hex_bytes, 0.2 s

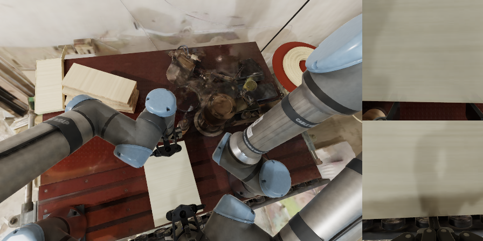R 78 662 -139, -3 99 12, 97 0 25, 0. L 4 674 145, 3 99 -11, -97 0 -25, 84. Camera 748, 11 93 34, 99 -12 0

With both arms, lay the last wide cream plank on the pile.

7F1801813800800800FEE8097F18178008008000C6
